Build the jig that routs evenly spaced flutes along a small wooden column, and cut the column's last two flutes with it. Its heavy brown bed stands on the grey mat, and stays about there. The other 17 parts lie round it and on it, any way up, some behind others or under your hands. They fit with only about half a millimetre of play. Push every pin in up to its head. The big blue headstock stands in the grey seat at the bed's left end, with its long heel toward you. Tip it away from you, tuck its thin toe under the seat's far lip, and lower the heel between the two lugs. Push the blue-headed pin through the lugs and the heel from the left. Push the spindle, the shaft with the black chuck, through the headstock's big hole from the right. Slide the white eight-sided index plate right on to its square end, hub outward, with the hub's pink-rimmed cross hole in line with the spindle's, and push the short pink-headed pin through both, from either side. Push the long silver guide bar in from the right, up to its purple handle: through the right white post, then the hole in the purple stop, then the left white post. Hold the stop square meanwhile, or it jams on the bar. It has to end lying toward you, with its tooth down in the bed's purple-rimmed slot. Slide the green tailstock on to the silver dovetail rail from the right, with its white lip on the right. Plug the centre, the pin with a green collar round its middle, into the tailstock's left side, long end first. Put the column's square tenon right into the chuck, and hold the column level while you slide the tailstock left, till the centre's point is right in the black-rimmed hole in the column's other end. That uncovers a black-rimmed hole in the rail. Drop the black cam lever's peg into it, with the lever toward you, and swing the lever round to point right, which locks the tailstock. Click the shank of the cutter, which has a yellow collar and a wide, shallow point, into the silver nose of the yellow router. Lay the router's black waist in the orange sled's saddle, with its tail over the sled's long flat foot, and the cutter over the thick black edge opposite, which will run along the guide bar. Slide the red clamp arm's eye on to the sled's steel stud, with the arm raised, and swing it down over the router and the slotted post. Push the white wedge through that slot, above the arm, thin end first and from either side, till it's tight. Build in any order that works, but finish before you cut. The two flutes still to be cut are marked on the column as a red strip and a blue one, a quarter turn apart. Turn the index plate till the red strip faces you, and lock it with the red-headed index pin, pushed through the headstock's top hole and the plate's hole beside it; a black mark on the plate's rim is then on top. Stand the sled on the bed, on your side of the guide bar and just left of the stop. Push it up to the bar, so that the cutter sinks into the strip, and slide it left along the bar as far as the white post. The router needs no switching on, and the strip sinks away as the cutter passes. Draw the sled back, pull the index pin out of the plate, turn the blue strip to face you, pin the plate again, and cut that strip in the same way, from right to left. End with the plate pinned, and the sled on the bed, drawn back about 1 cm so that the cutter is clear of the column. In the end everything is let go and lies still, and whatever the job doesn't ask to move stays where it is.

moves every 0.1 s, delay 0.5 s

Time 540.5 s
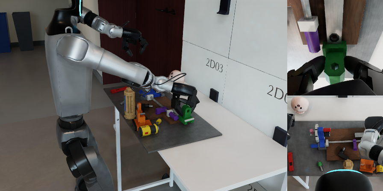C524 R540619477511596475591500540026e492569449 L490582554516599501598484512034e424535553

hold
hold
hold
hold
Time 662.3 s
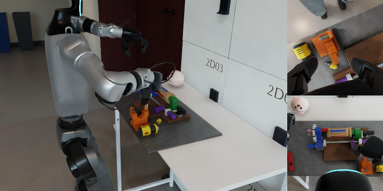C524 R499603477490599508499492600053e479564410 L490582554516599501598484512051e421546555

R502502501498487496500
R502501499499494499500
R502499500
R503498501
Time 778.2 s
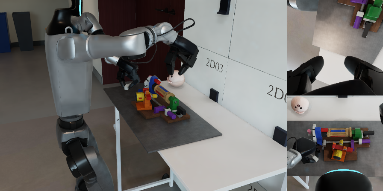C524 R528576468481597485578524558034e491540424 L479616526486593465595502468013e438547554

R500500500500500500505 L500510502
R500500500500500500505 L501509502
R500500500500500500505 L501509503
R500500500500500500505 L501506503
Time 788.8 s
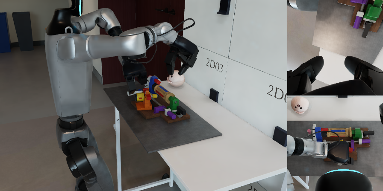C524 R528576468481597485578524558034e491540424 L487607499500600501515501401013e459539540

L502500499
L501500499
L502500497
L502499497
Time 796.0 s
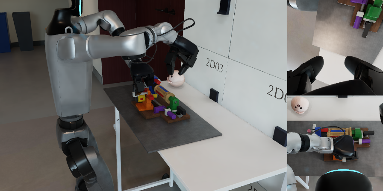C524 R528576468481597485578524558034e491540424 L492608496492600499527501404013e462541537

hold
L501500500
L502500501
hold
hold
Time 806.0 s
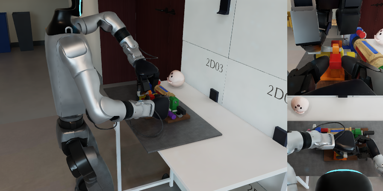C524 R508610494465506594594500535017e470588423 L497607497490599497533501406013e463542535

L502499500
hold
hold
hold
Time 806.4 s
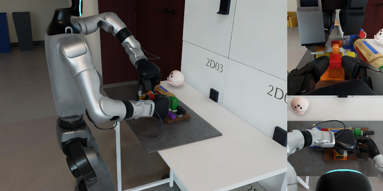C524 R508610494465506594594500535017e470588423 L498607497489599498532501405013e464543535

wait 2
L503500500499498500490
L504500500499497500490
L504499501499498500490
L503499502499501501490
L503499502500503500490
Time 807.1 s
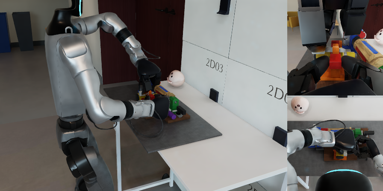C524 R508610494466506594594500535017e470588423 L498607498489599498532502405013e464543535

L504499502500504499490
L504500502500501499490
L505500502500498499490
L504500501
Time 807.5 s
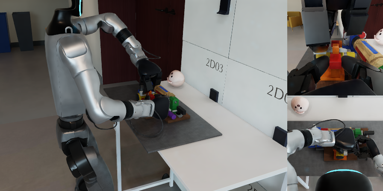C524 R508610494466506594594500535017e470588423 L499607498489599497533501406013e464543534

L504499501
L503499501
L502499501
hold
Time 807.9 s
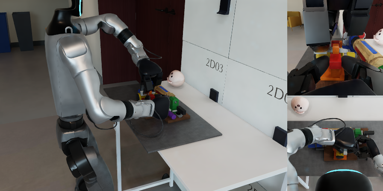C524 R508610494466506594594499534017e470588423 L500607498488599497530501405013e465544534

hold
hold
hold
hold
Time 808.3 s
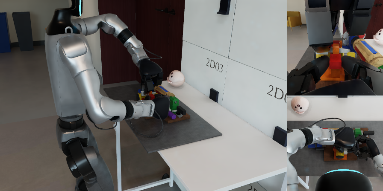C524 R508610494466506594594499534017e470588423 L500607498489599497531501405013e465544534

hold
L502500501
L503500501500498500490
L504499502500499500490
L504500502500501500490
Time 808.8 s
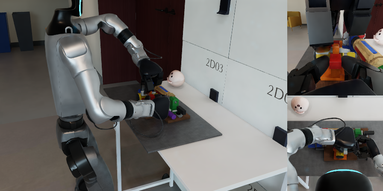C524 R508610494466506594594499534017e470588423 L500607498489599497532501405013e465544534

L504500502
L504500502
L503500502
L503500502
L503500502
L503500502
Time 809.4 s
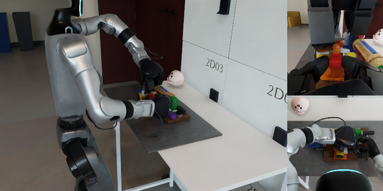C524 R509610494467507594594499534017e470588423 L501607498488599497531501405013e465544533

L503500502
L503500502
L502500502
L502500502
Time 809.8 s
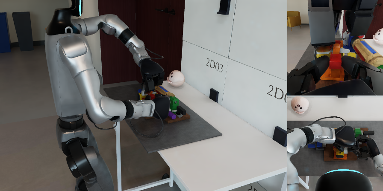C524 R509610494467507594594499534017e470588423 L501607498487599497531501405013e465544533

L502501502
L502501502
L502500502
L502500502
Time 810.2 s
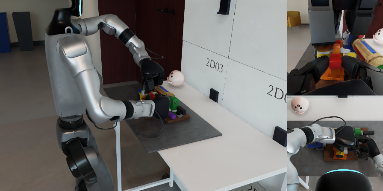C524 R509610494466507594594499534017e470588423 L501607498488599497530500405013e465544533

L502500502
L500500501
L499501500
L499501500501498499514
L499500501501499499512
L499500501501499500509
R503499500 L495500498500502502505
R505499499 L491502495499503504505
R504499499 L492502496499503503505
R504499499 L490495495500502502500
R504499499 L489488496
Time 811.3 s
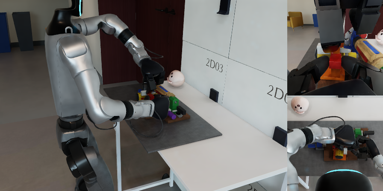C524 R507611494464506593593500536017e470588423 L503607499492600498534500406015e465544534

R503499499 L489487496
R503499499 L490492496
R502499499 L491495495
L492496496
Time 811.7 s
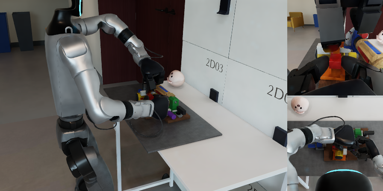C524 R507611495464506593593500536017e469588423 L502607499490600497533501406016e465543534

L493496496
L493496497
L494496498
L497498499
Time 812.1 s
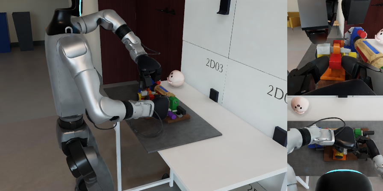C524 R508611494465506594594500535017e469588423 L498603498490599498532501405016e463540535

hold
hold
hold
L499502499502499493500
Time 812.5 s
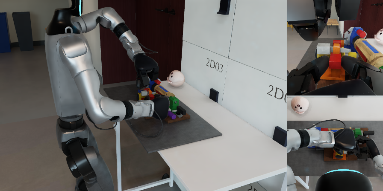C524 R508611494466506594594500535017e469588423 L496602497490599498532501405016e462538536

L498505499505499486500
L497507499507500480494
L498508500508501479494
L498508500508501478493
L497509500508501479494
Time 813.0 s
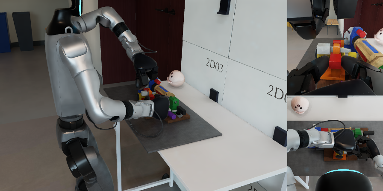C524 R508611494466507594594500534017e469588422 L495601497490600498532501405016e461537537

L496509498508501479494
L496508498508501478500
L497507499507501481492
L499506501506501483494
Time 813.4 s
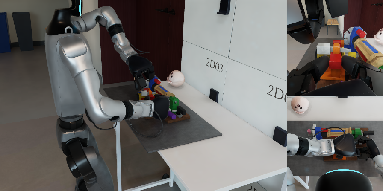C524 R508611494466507594594500534017e469588422 L495603496512599505533501406015e461538537

L502505502504501490500
L503505502502501495500
L503505502e496508507
L502505501e495508508
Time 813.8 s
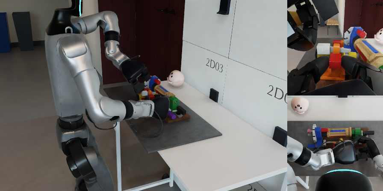C524 R508611494466507594594500534017e469588422 L495606496535592515534502406005e463542536

L503503501
L504501501
L504501502
R498500501 L504501503
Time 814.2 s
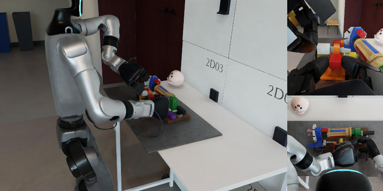C524 R508611494466507594594500534017e469588422 L496607497546587519534502406000e464546535

R498500501 L503501503
R498500501 L502500503
R498500501 L502500503
R498500501 L502500503
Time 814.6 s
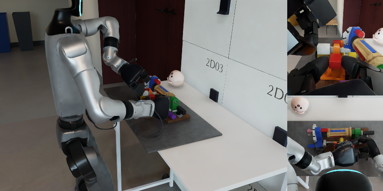C524 R509610494467507594594500533017e470588422 L497608496545587518532503405000e464547536

R498500501 L502500503
R498500501 L502500503
R498500501 L502500503
L502500503
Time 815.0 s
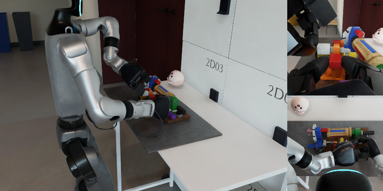C524 R509610494467507594594499533017e470588422 L497608496545587517531503405000e463547536

L502500503
L502500503
L502500503
L502500503
L498498502
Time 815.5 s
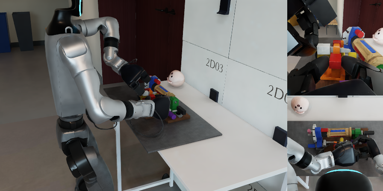C524 R509610494467507594594499533017e470588422 L497608496545587517532502405000e463548536

L495497501
L493496500
L495496499
R502502499 L495496497
R503502498 L494495496
R503502498 L492494495e496501505
R504502497 L491495494e496502505
R503502497 L492497493499503500500
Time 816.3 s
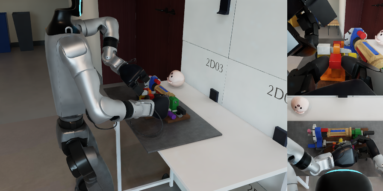C524 R507610495464506593593500536017e470588423 L496608497545587519534503406000e463548536

R503502498 L493499492499504501500
R502501499 L494501493498503502500
R502501499 L494501494498503502500
L493502493499503502500
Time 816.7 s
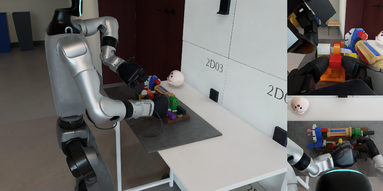C524 R507610495464506593593500536017e470588423 L495607498546586521536503407000e463547537

L493502494499504502500
L494502495499503502500
L496502497
L498501498
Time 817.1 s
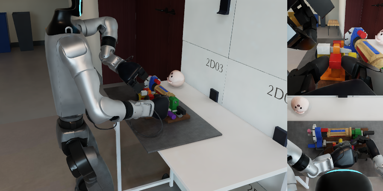C524 R508610495465506593594500535017e469588423 L495606497547586521536503407000e462548538

hold
hold
hold
hold
